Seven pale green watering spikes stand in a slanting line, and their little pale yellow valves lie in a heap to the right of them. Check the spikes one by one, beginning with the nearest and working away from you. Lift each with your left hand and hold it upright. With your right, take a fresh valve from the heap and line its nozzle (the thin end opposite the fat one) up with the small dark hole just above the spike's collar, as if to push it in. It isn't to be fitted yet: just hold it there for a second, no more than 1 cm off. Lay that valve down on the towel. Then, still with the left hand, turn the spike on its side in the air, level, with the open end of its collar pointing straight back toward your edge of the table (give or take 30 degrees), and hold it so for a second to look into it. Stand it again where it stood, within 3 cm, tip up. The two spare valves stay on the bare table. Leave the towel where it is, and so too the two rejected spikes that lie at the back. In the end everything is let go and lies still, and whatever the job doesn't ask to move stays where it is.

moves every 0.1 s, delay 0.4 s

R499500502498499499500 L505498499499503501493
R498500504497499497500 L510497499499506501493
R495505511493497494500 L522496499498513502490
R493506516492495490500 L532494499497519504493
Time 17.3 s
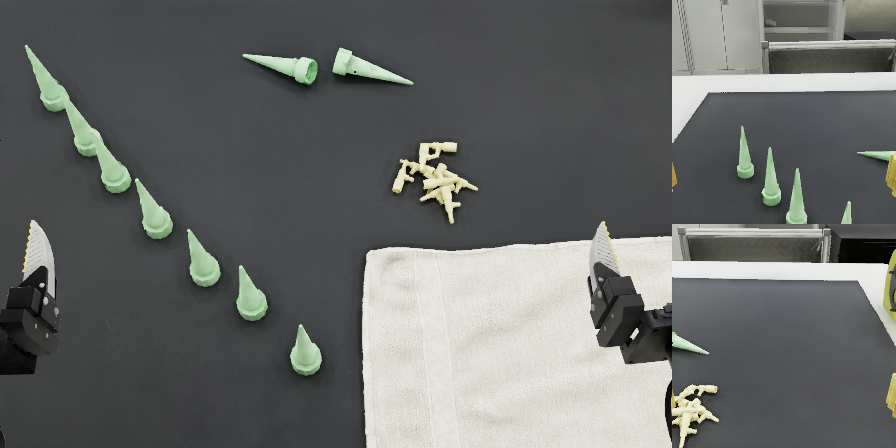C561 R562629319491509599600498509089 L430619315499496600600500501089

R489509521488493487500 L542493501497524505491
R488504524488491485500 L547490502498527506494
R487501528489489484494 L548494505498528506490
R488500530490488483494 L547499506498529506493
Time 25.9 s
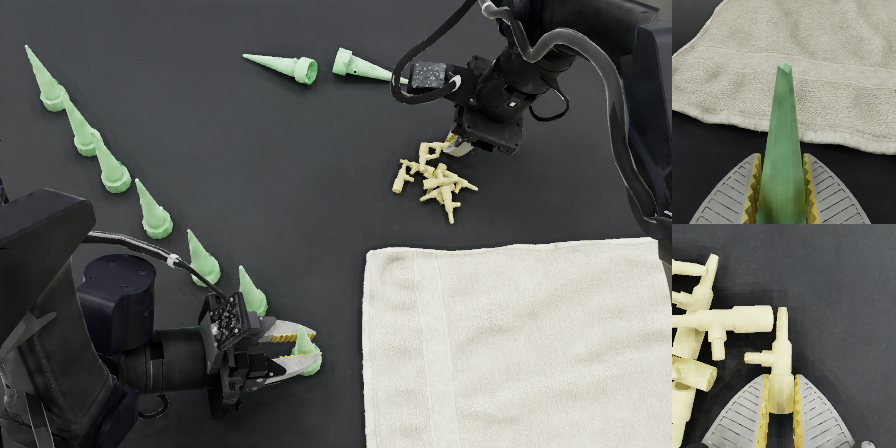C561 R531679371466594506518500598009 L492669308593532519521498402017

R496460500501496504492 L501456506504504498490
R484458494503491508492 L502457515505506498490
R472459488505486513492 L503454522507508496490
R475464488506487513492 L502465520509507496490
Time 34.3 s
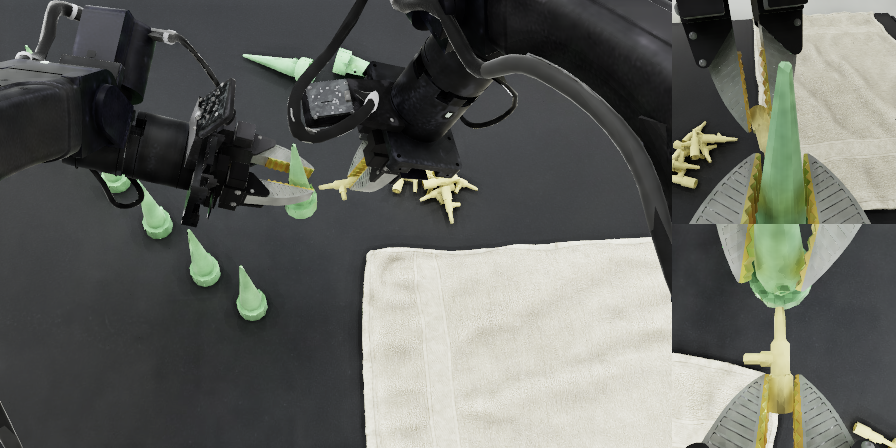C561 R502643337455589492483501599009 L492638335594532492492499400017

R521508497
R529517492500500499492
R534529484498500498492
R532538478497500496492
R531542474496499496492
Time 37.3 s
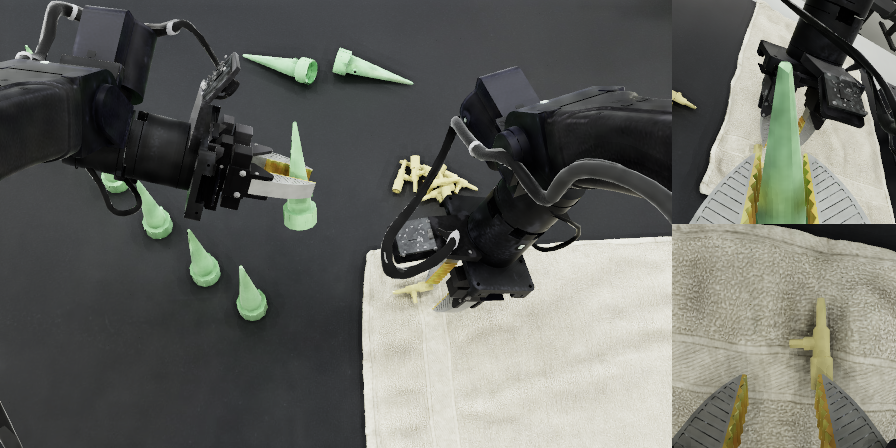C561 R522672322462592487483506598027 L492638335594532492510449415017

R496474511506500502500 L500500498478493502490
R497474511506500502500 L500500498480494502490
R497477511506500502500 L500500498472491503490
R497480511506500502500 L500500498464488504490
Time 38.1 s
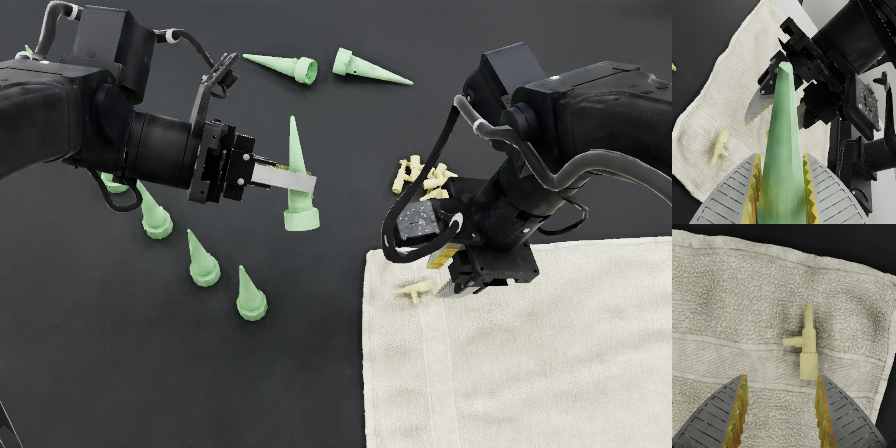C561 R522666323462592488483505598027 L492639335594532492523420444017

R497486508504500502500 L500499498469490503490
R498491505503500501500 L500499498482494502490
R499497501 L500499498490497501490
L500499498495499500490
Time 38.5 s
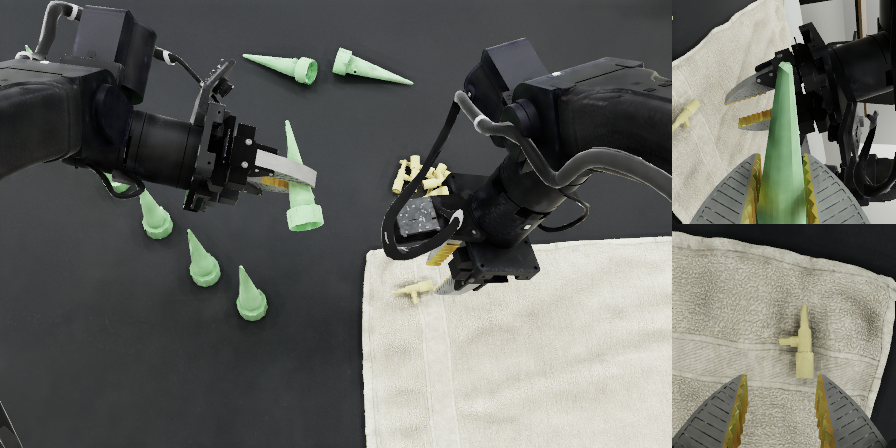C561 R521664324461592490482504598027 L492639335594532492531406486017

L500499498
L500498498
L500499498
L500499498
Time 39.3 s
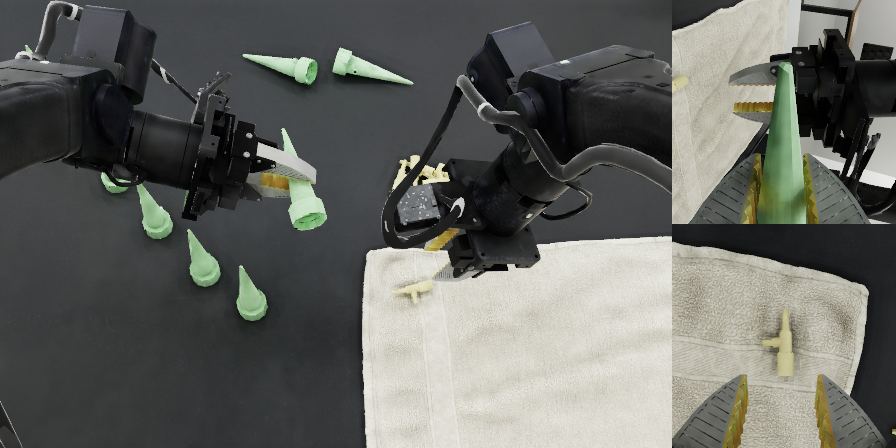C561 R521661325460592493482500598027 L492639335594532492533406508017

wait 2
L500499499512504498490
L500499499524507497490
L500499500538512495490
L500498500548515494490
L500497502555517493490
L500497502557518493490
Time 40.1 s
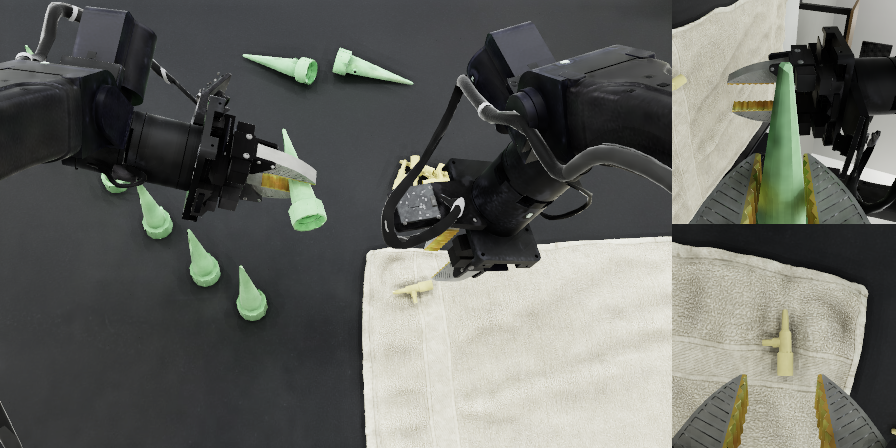C561 R521661325460591493482500598027 L492639335594532491532405505017

L500497497546513495490
L500497493534509497490
L500498481529505499490
L500498473530503500490
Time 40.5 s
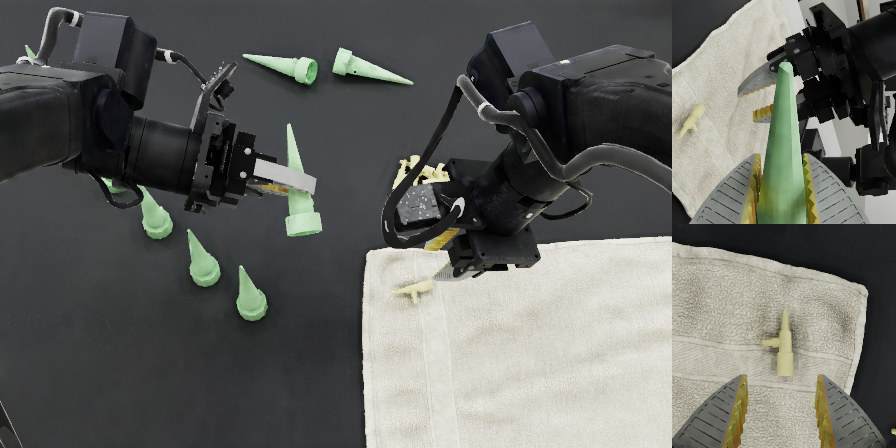C561 R521661325460591493482500598027 L492639334594532491527411463017

L500503467529501502490
L502510465527501503490
L502520467526500504490
R500500500 L501526470525499504490
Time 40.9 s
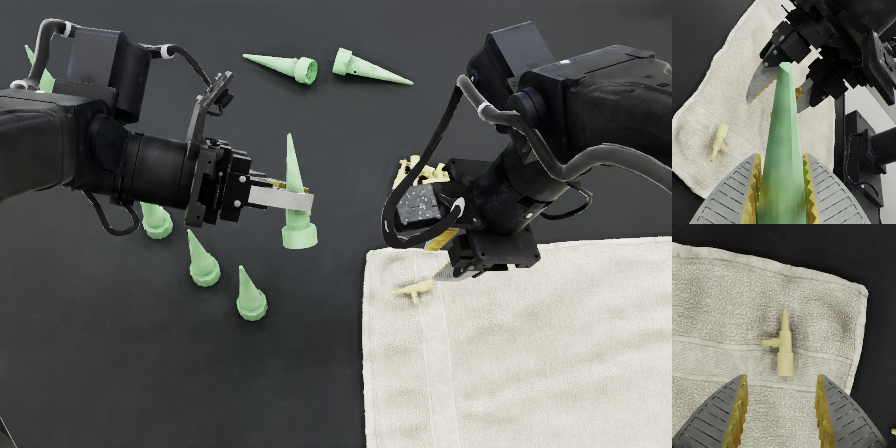C561 R521661325460591493482500598027 L491640331595531495520429432017

R499500502499504499500 L501530474524499504490
R499501504498508497500 L501531477524499504490
R499501507496515494500 L501532482523499505490
R499502511496521491500 L501532485521498505490
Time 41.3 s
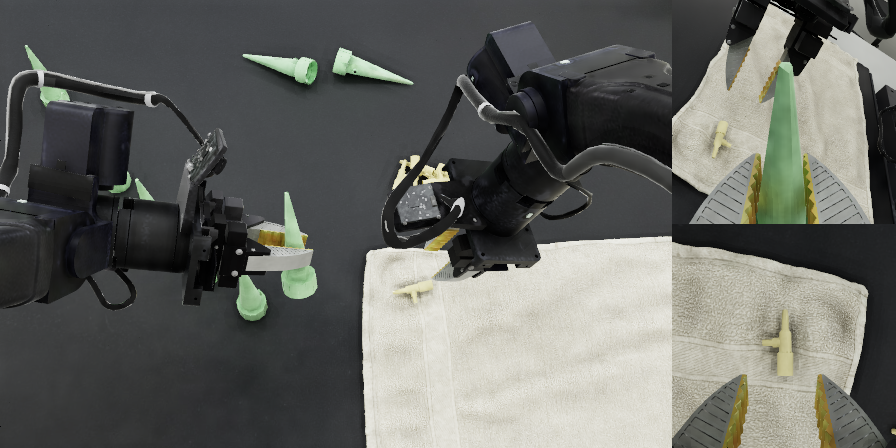C561 R521661325460591493482500598027 L491642319595531504519454413017

R497502515496524490500 L501536492519498505490
R498502517497527489500 L500540495515498505490
R498504519497528489500 L500542499510498505490
R499506519498529489500 L501541500506498504490
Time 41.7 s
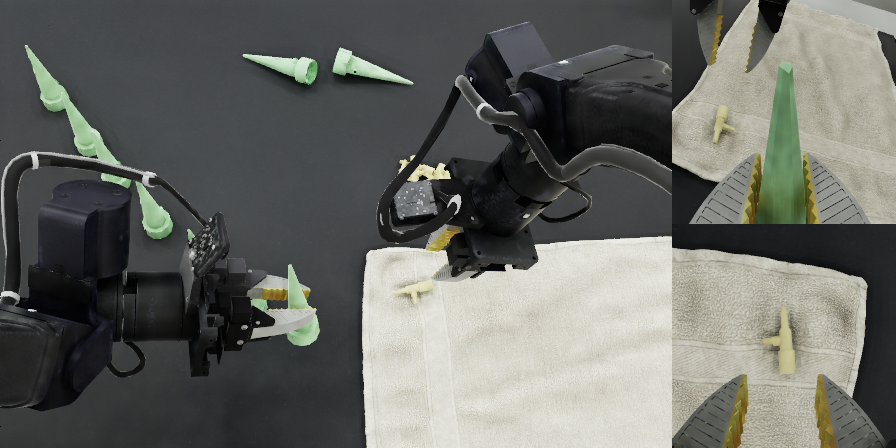C561 R521662325462592493491503599027 L492650310595530512519480404017

R499508520498530490500 L501534501503498504490
R499510519498530490500 L501527500501499504490
R499510519499531491500 L502516501502499503490
R499509519500531491500 L502510502503499502490
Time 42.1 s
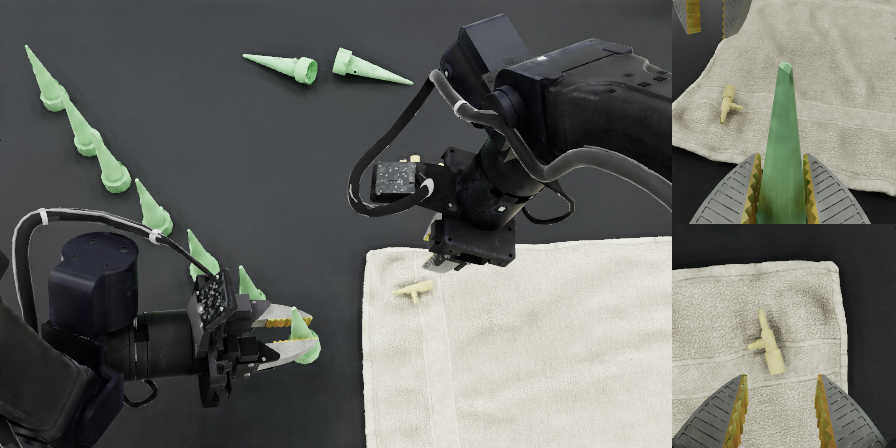C561 R520661328468595498511506599027 L492659308594529517520496402017

R499509519501531492500 L502506503503499502490
R499509520502531492500 L502505502502499502490
R499510520503531493500 L502504503502499502490
R499509520503531493500 L502504503502499502490
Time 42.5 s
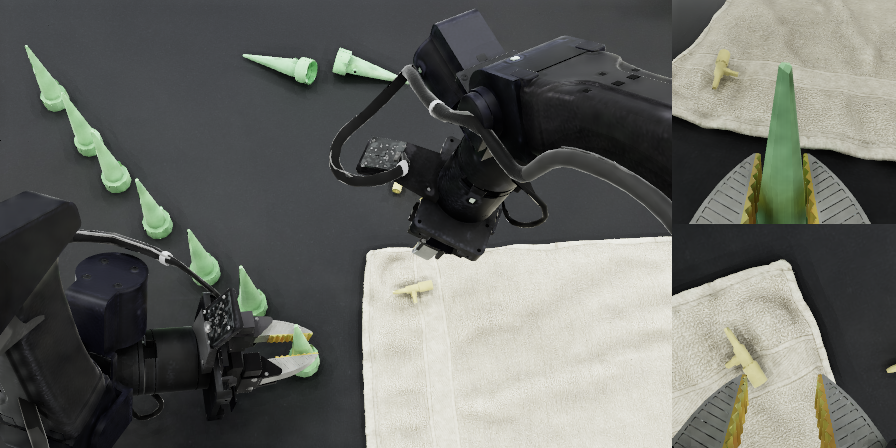C561 R519662332477597505541505591027 L491668308594530518520496402017

R500509520504531494500 L502504502502499502490
R500509520505531495500 L502503502
R500509519506531495500 L501501503502500501526
R499509519506531496500 L500500502501500500526
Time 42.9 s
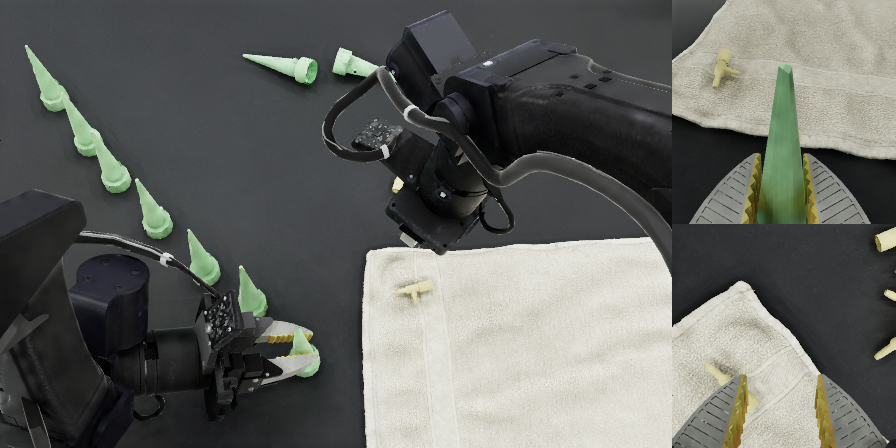C561 R517663336484598512565501576027 L492668308593531519520497402017

R499509520507531496500 L499498502501500500520
R499508520508531497500 L497498501
R499508520509530498500 L488495500
R500508520509530498500 L479491498
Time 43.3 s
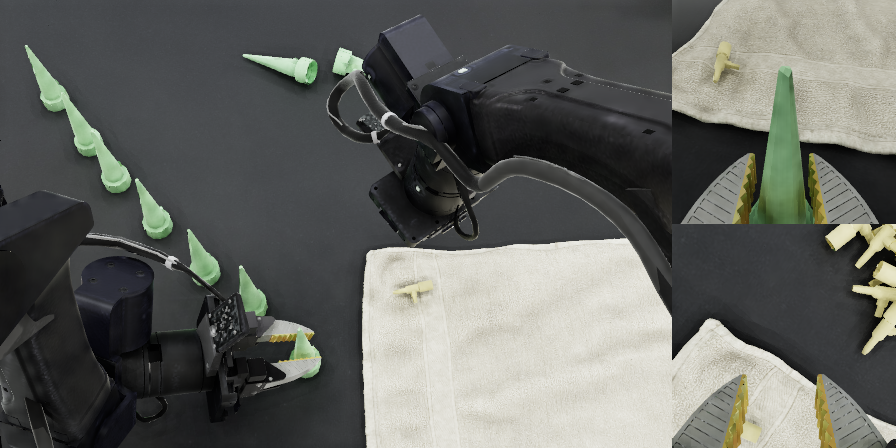C561 R517664339492598519583496555027 L492669308593532519521498402031

R500508520510530499500 L469483502503496498500
R500509520510530500500 L464478502504493497500
R500508519511529500500 L466481509504490497500
R500508517510526500500 L472483513504490497500
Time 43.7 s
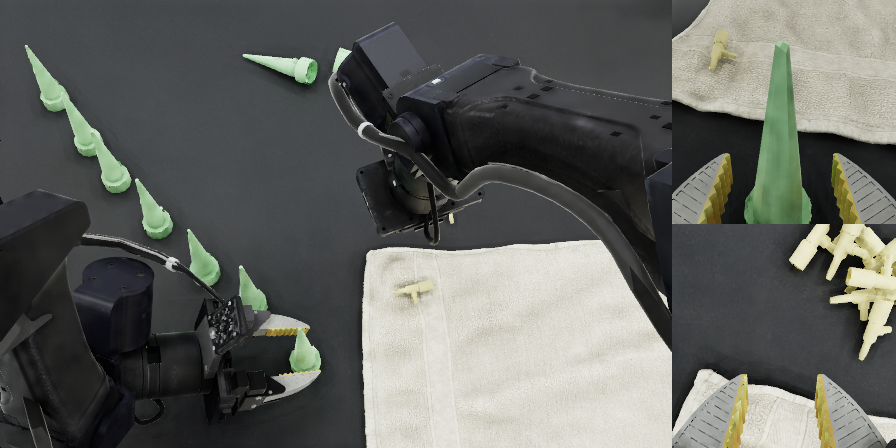C561 R516665343498596527595493530027 L490671307592535519522496402041

R500507515509522500500 L479489512502491497500
R500506514508519500500 L483491509500492498500
R500505514507516499500 L486492508500493498500
R500506513507513499500 L487492508500493498500
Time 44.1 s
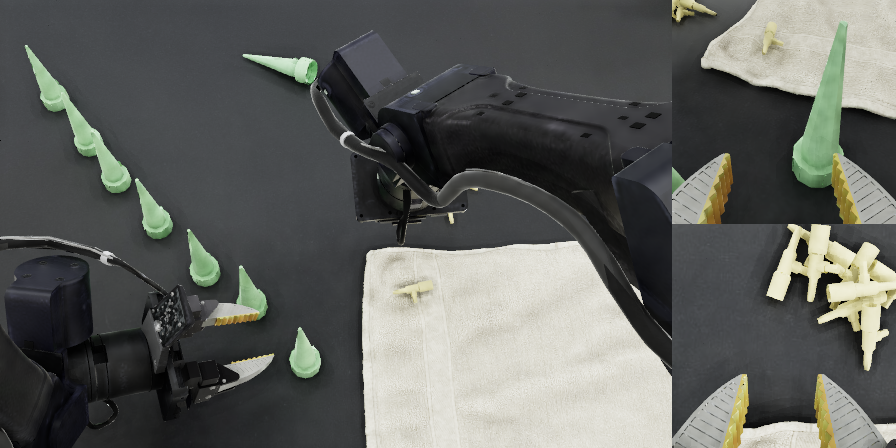C561 R515666347504594534600495503027 L479666311589534531533499406041

R499506512506511499500 L488494507499494498500
R500506510505509498500 L489494507499494498500
R500507508504508497500 L490494507499494498500
R499506509504508498500 L491493507499494498500
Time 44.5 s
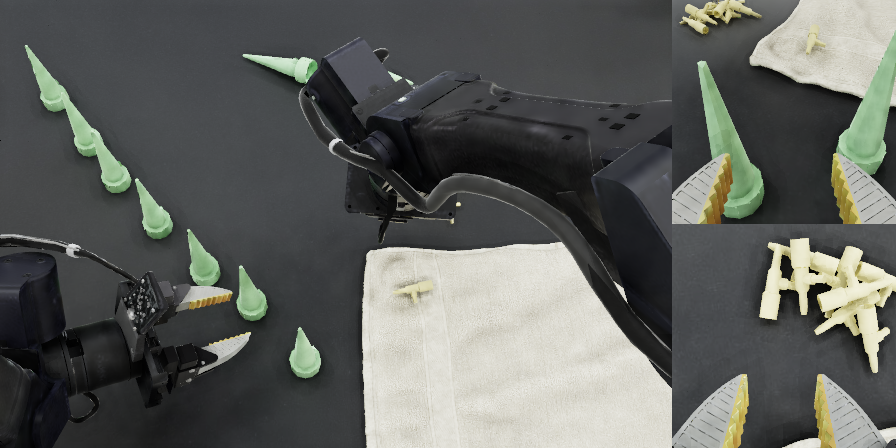C561 R515667348507592538599497487027 L474665314586533538540501408041

R499505509504507498500 L492494506499495498500
R499505510504506498500 L492494506499495498500
R499505510505506498500 L492494506499495498500
R499506509504505497500 L494494505500496499500
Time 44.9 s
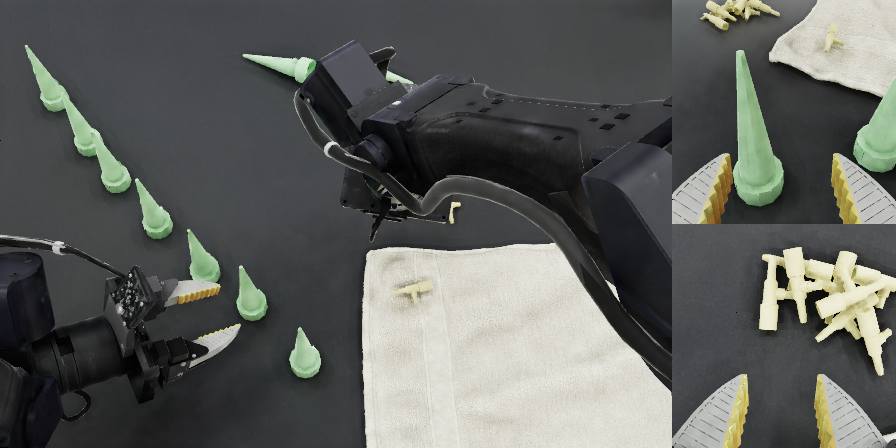C561 R515667350509591541598499479027 L471664317584533543545500411041

R499506507503503497500 L495494504500497499500
R500506507502502497500 L496494503500497499500
R500506507502502497500 L496494503500497498500
R500506507502502497500 L496495502499497498500
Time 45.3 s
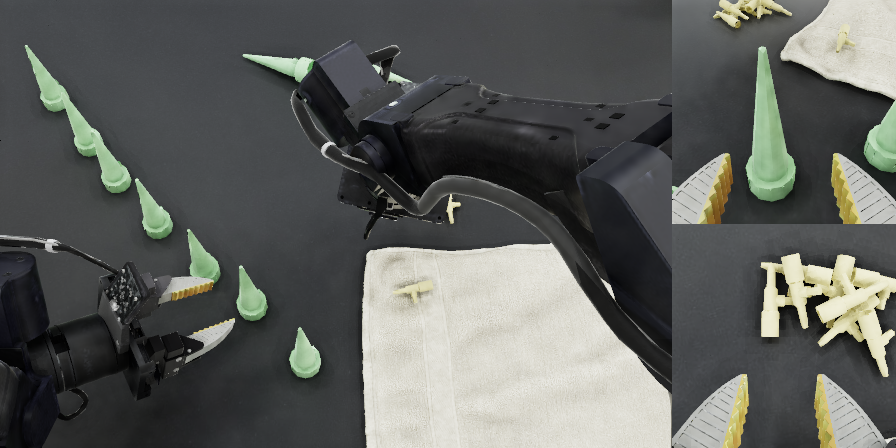C561 R514667351510590542597501474027 L470664318583533545548500412041

R500504505502502497500 L496495501499498498500
R500501503 L497496500
R500499503 L499498499
L500500497
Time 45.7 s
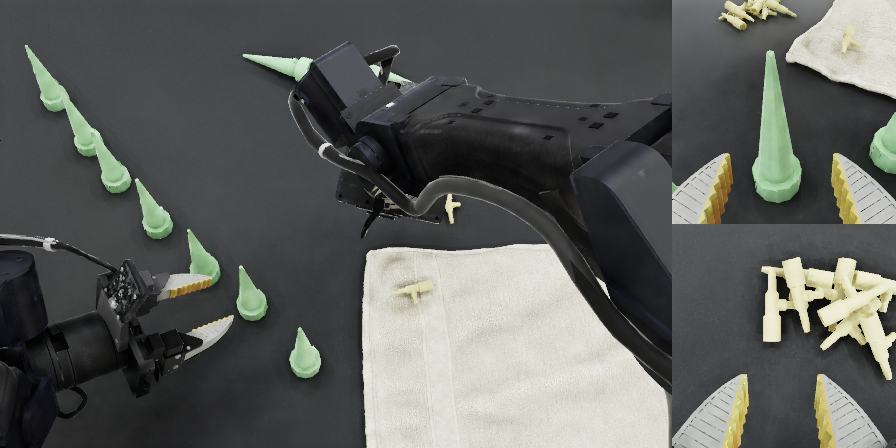C561 R514668351511590543596501473027 L469664318583533546548500413041

L500501497
hold
hold
hold
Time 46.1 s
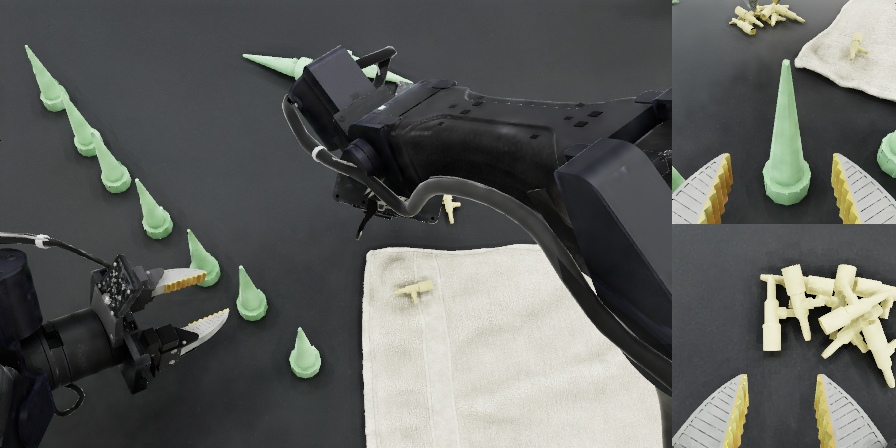C561 R514669352514589544596499471027 L468663319582532548550500414041

R501504503500500500492
R502508506500500500492
R505518511 L501501500
R508524514 L502502501
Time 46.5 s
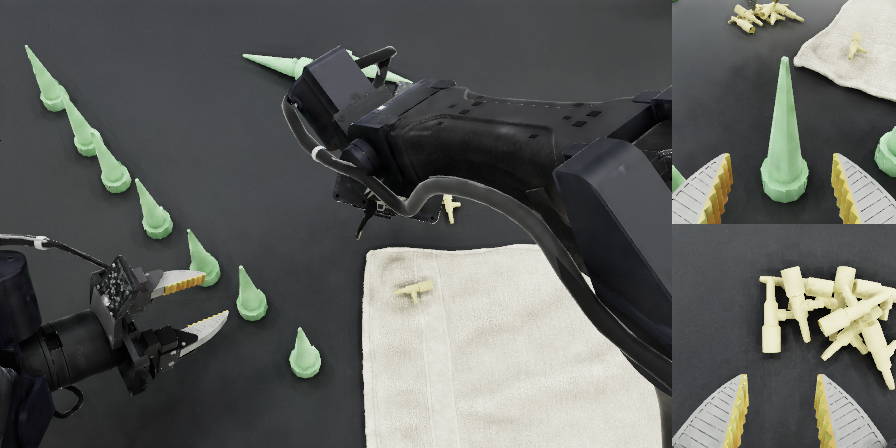C561 R514669352514589544596499471027 L468663319582532548550499414041

R509526510 L510507504
R510523506 L516512506
R508514503 L515515505496499501500
R507508500 L512514508496498501500
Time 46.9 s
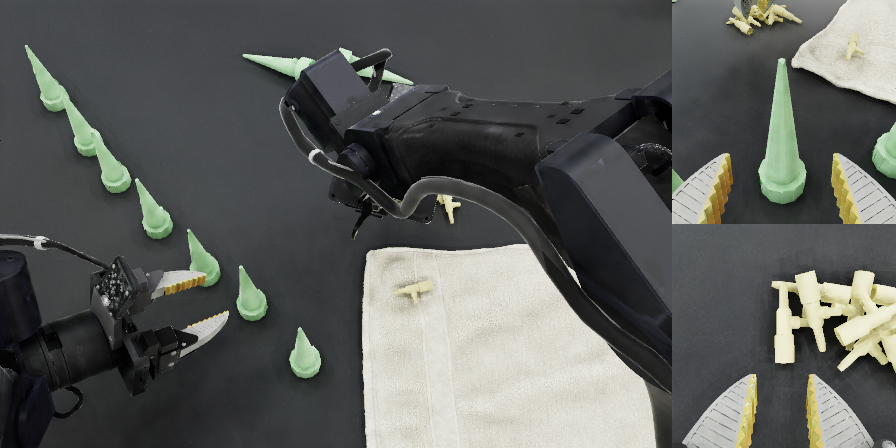C561 R513672355513588546596501471020 L468663319582531547550499413041

R508505500 L511509512
R508504500 L511509513
R507503501 L510508511
R507503501 L509507511
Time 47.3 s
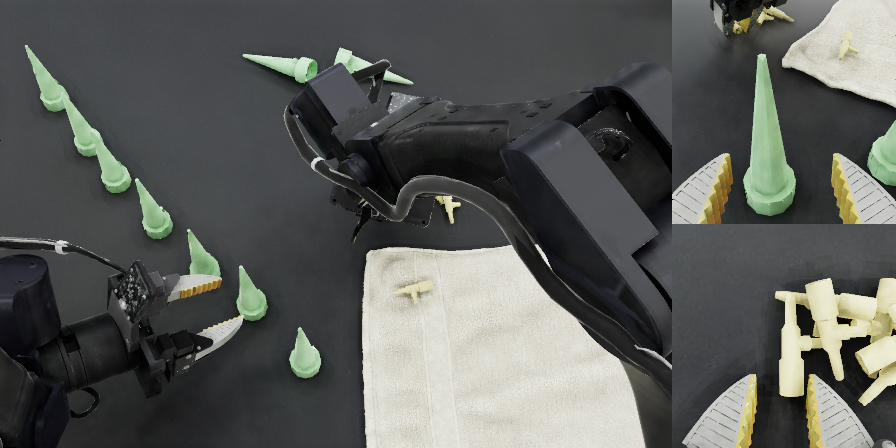C561 R513678357513588546596501471020 L472665319583531546548499413041

R507503501 L509507511
R507503501 L509507510
R507503502 L510506510
R506503501 L507505509
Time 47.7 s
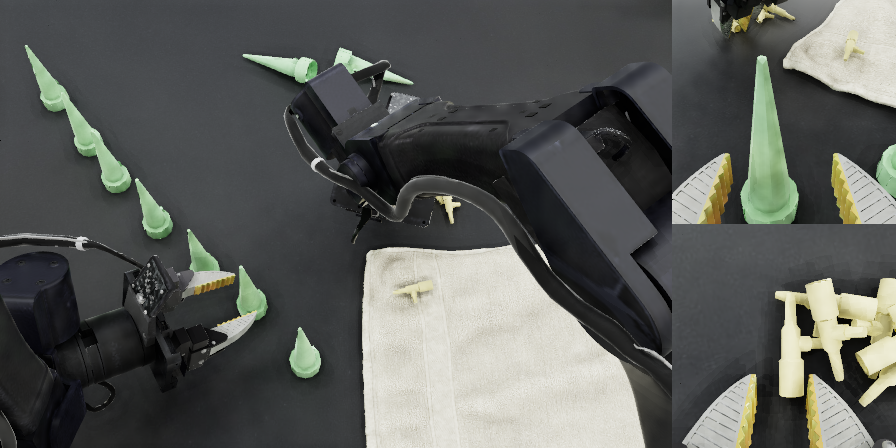C561 R513678357513588546596500471020 L475667321583531546549498413041

R503503499 L504504508
R501503497 L503503507
R500503497 L503502507
R500503497 L503502506
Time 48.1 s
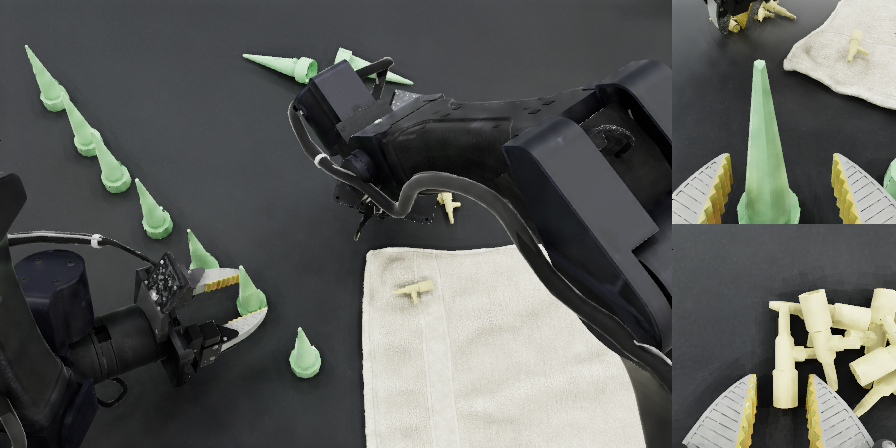C561 R515678358514588546596500471020 L477668322583531546549498413041

R500502497 L503502506
R500502498 L502502505
R500502499 L501501503
R500502499
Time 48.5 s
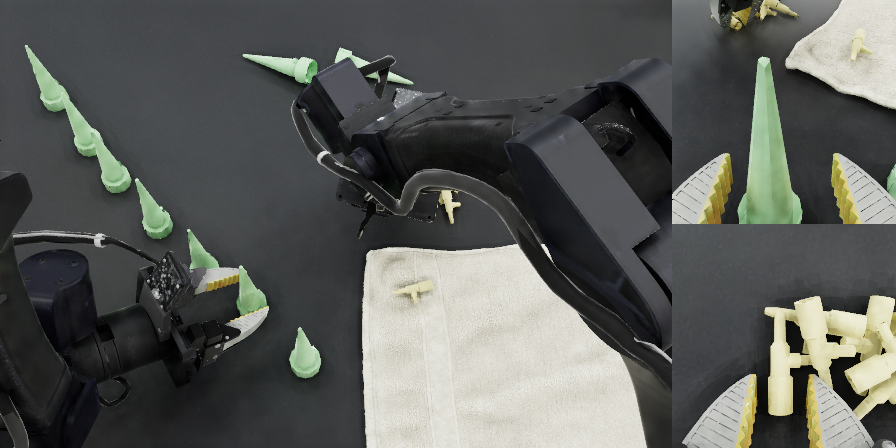C561 R515678358514588546596500471020 L477669322583532546549498413041

R500502499
R500502499
R500502499
R500502499499500500480 L501500500500500500460
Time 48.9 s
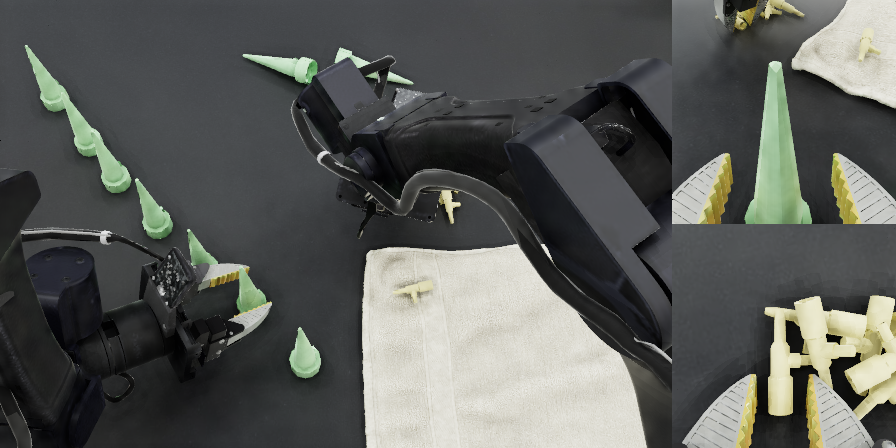C561 R515678358514588546596500471020 L478669324582532547550499414041

R500502499499500500480 L501500500500500500460
R498502498499499501492 L500500500500500500483
R498502498499499501492 L500500500500500500484
R498502498499499501492 L500500500500500500484
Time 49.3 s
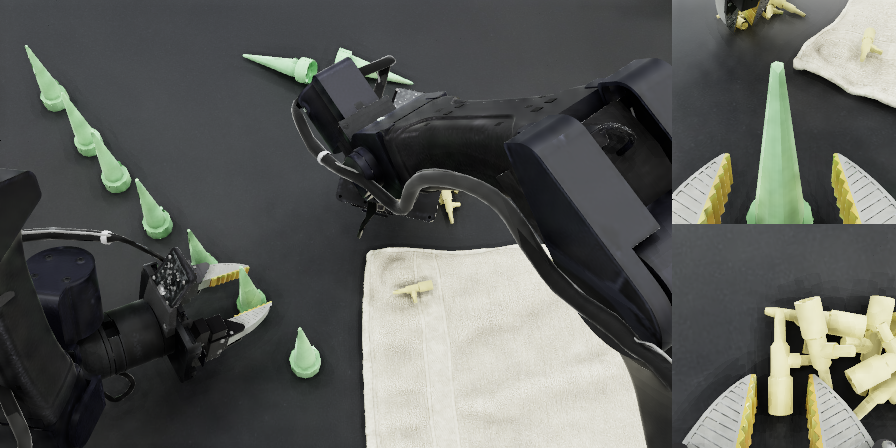C561 R515678358514588546596500471020 L478669324582532548550499414041

R498501498 L502493501
R498501499 L503487503
R497500495 L507472506
R496499492 L510459509
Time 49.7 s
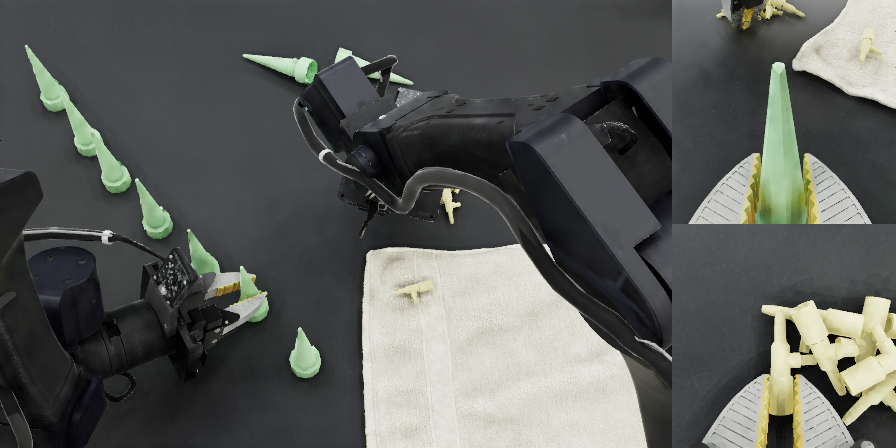C561 R516678358515588545596499471008 L478669324582532547550499414017

R495499491 L510457511505500499490
R493492484 L511457512505502499490
R491486477 L512460511502505499490
R492485477 L509465510504505499490
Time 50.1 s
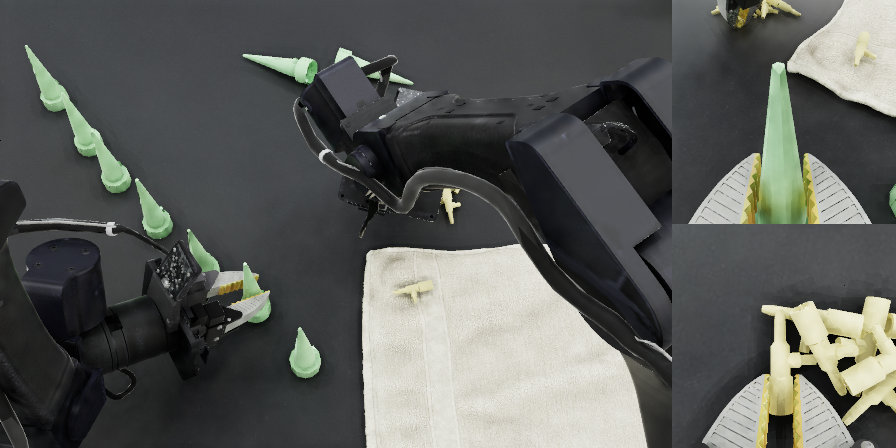C561 R516678358515588545596499471008 L479666324582535546550496413017

R491474481500496502492 L510466509506512498490
R493463488500493502492 L512472504504519499490
R492459491500486504492 L514469504507524498490
R490460494501480506492 L514466504510526496490
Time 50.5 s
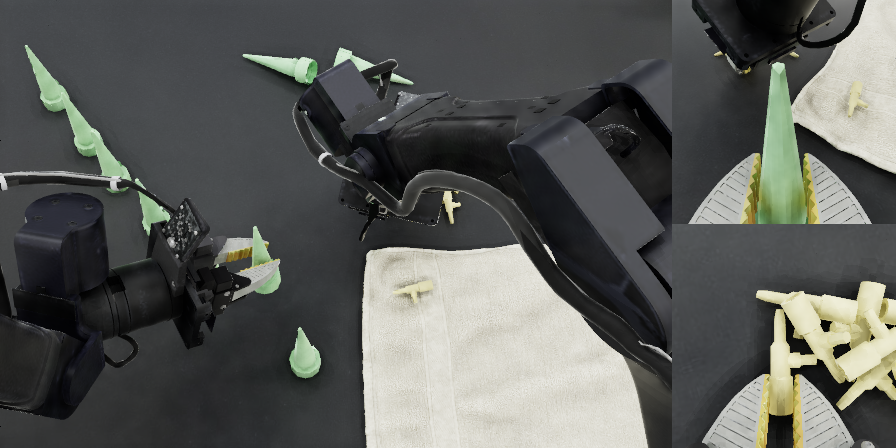C561 R515678356515589543596498471009 L482655328583535544548496413017

R492467492501475506492 L511470504510526495490
R496474491500473505492 L509476503509525495490
R497477493501472505492 L508480503510524495490
R495477493503471506492 L508479504512524494490
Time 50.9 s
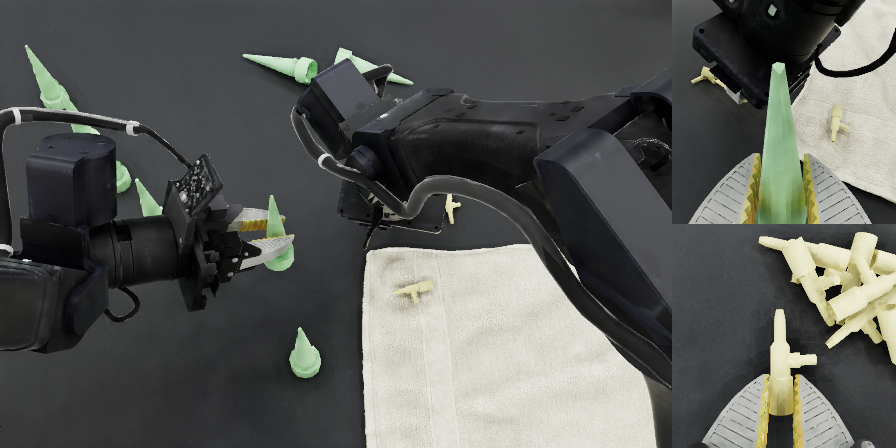C561 R514674350509592538598499479009 L487649330588537529534491406017

R494475493504471507492 L507480505513524493490
R494474492505471507492 L507481506514524492490
R493473492507470508492 L508482507516523491490
R493472491508470508492 L508484509517522490490
